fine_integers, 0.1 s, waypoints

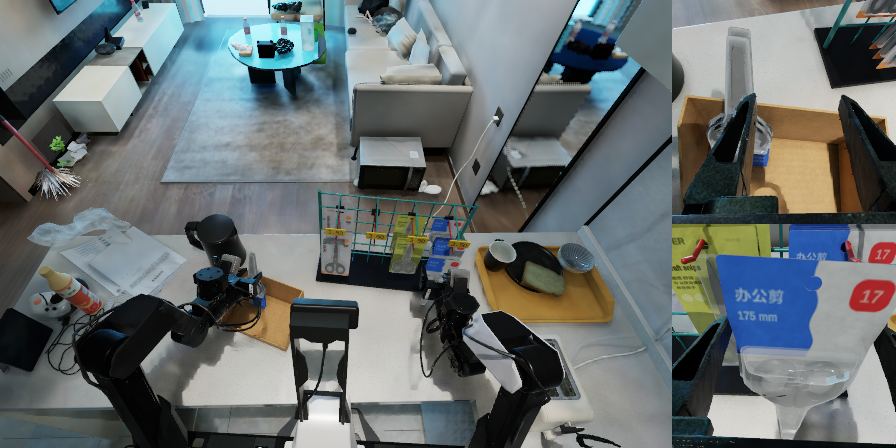R 413 -281 287, 98 -4 -20, -5 -100 -5, 83. L 403 229 241, 84 -28 -46, -24 -96 14, 47. Camera -43 -19 1051, 62 2 -79, 6 -100 1
41302,-28107,28708,-24238,1201,-19836,8345,40343,22855,24111,24785,-1988,14744,4665

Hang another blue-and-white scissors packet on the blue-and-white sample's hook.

41724,-29637,28880,-24385,882,-20150,4274,40903,24157,23385,25187,-2995,14920,4836
